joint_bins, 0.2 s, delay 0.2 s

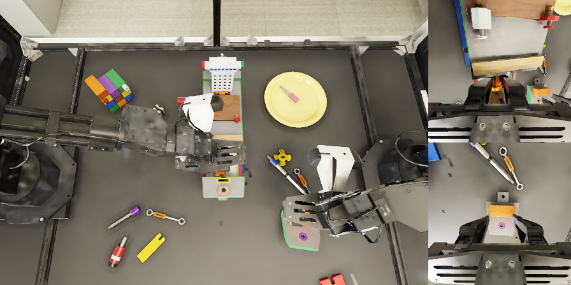R joints 20 -3 38 -2 56 116, -92 -195 87, 3 3 -100, -9 -100 -3, 47. L joints 1 17 12 3 42 -91, 23 -8 83, 5 -33 -94, 1 -94 33, 13. Camera -119 9 684, 32 0 -95, -1 -100 -1

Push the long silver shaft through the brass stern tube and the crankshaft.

104 131 131 130 124 53 106 128 128 128 128 128 128 0
